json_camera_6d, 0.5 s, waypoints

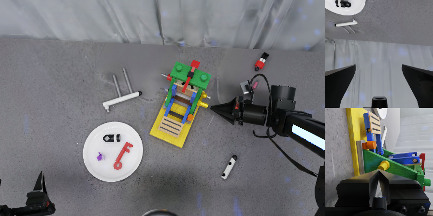R 158 2 714, -90 -16 40, -30 -45 -84, 0. L -282 144 466, -13 -58 81, -99 14 -5, 83. Camera 768, 0 -31 -95
{"right": {"position": [0.158, 0.002, 0.714], "rotation": [-0.313, 0.877, -0.363, -0.295, -0.454, -0.841], "gripper": 0.000}, "left": {"position": [-0.282, 0.144, 0.466], "rotation": [0.084, 0.803, 0.590, -0.988, 0.142, -0.053], "gripper": 0.083}}

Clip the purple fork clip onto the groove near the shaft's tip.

{"right": {"position": [0.189, 0.007, 0.651], "rotation": [-0.324, 0.931, -0.166, -0.521, -0.322, -0.790], "gripper": 0.000}, "left": {"position": [-0.262, 0.124, 0.530], "rotation": [-0.233, 0.882, 0.410, -0.971, -0.230, -0.058], "gripper": 0.048}}
